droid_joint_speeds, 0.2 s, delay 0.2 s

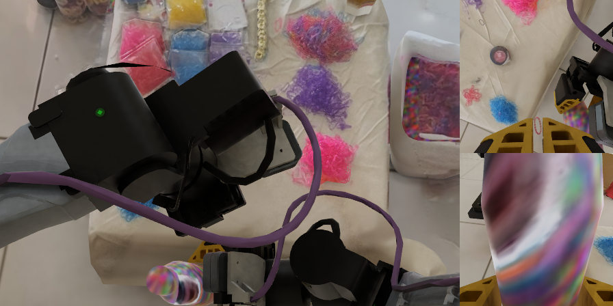R joints 66 100 18 61 -24 -13, 90 57 288, -2 95 -32, 100 5 8, 47. L joints -56 88 88 -73 2 8, 177 37 429, 13 -24 -96, -90 -43 -1, 3. Camera 1 3 1080, 31 3 -95, 6 -100 -1

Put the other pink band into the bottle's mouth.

[0.00, 0.00, 0.00, 0.00, 0.00, 0.00, 0.96, -0.36, -0.45, -0.55, 0.13, -0.10, -0.34, 1.00]
